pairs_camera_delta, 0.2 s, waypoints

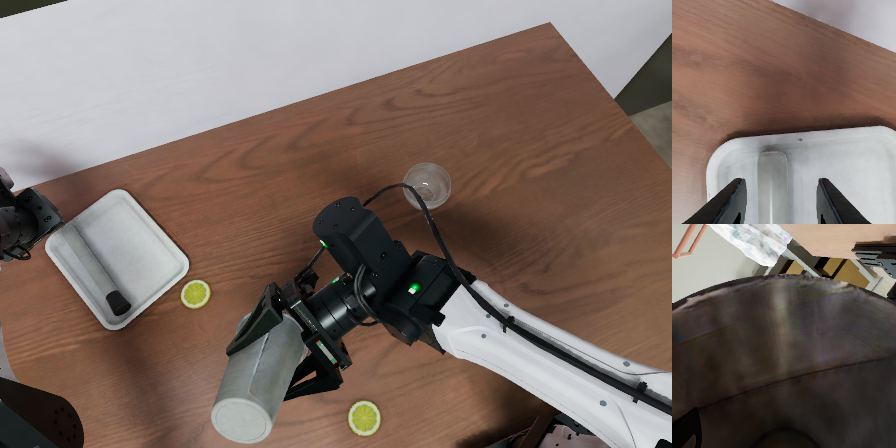R -86 160 491, -80 59 -2, 57 78 28, 76. L -492 -7 735, -21 -10 97, 76 -64 9, 35. Camera 760, 0 -40 -91

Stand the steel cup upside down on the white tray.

R: position x=+0 y=+0 z=+0 grip=-7 | L: position x=+3 y=+1 z=-2 rotation rx=-0.1 ry=+0.2 rz=+0.0 grip=+1
